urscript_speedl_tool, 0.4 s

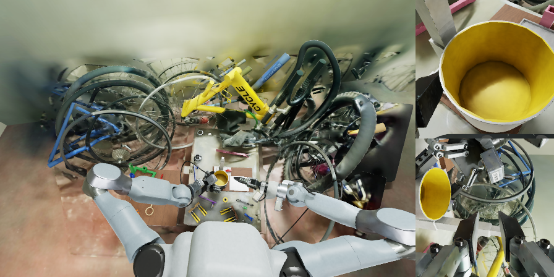R 133 970 265, -91 22 35, -24 -97 0, 22. L 64 1103 302, 68 59 44, 54 0 -84, 94. Camera 1187, -1 89 46, 100 1 0

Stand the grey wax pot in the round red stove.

speedl(in_tool([0.023, 0.030, -0.010, -0.10, -0.35, 0.58]), a=5) # right
rq_move(195) # right
speedl(in_tool([0.000, 0.001, 0.001, 0.00, 0.00, 0.00]), a=5) # left
rq_move(124) # left
